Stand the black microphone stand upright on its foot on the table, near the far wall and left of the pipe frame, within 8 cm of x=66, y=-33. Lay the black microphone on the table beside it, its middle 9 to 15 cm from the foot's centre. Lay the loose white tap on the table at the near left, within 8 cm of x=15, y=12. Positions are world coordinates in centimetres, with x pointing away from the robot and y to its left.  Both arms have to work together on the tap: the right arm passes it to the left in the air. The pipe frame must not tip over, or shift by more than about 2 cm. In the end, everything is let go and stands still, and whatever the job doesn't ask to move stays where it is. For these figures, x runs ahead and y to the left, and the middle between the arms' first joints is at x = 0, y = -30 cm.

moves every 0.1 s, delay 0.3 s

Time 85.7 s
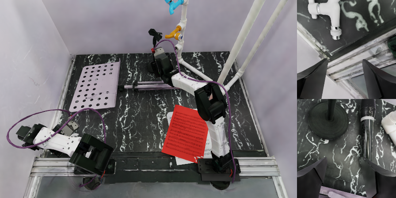C559 R515713432489550586593475526060 L389721316500594535576523439058

R508475498506504501500
R507474498506503502500
R507474499506503502500
R506474498506503502500
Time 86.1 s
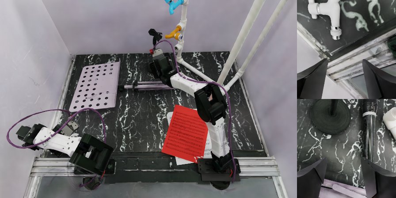C559 R514713430491551585593474525060 L389721316500594535576523439058

R506474498506503502500
R506474498506503502500
R506474499506503502500
R506474498506503502500
R505475499506502502500
R505479498505502501500
R504482498504501501500
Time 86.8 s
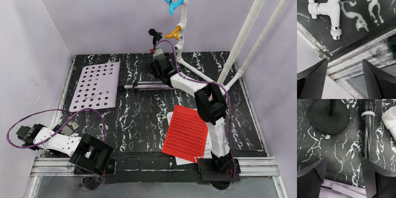C559 R515712430492551586594474524060 L389721316500594535576523439058

R504483498504501501500
R504483498504501501500
R504483498504501501500
R504483498504501501500
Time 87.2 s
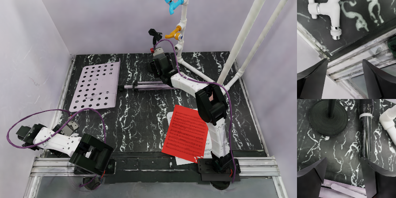C559 R515711430492550586594474523060 L389721316500594535576523439058

R504483498504501501500
R503483499504501501500
R502486501504501501500
R500492502503501501500
R500499502
R499502502
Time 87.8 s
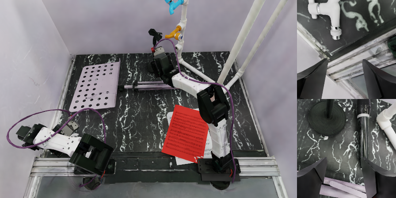C559 R516708429493549587594475522060 L389721316500594535576523439058

R499502502
R499501502
R499501502
R499501502
R499501502
R499501502
R499501502
R499501501
R500502501
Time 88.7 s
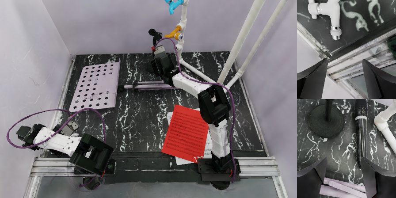C559 R516706429493547588594475521060 L389721316500594535576523439058

R500503500
R500503500
R500503500
R500502500
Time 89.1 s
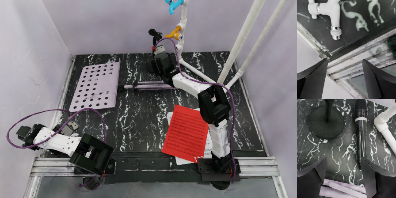C559 R516706430493546588595475521060 L389721316500594535576523439058

done
